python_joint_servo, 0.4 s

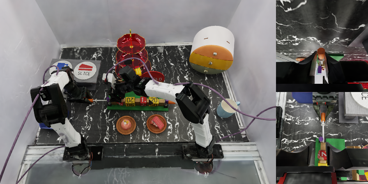R joints 53 115 84 -3 -31 -19, 272 165 119, 3 87 -49, 100 -4 -2, 40. L joints 13 102 66 -58 9 -76, 288 305 44, -3 -17 -99, 100 -2 -3, 20. Camera -189 3 940, 51 1 -86, -1 -100 -2
right.servo_j([0.917, 2.008, 1.458, -0.057, -0.547, -0.328])
right.gripper.move(0.040)
left.servo_j([0.225, 1.772, 1.146, -1.016, 0.163, -1.332])
left.gripper.move(0.020)

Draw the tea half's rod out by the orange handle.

right.servo_j([0.913, 1.983, 1.462, -0.066, -0.548, -0.329])
left.servo_j([0.224, 1.772, 1.146, -1.016, 0.162, -1.333])
left.gripper.move(0.007)
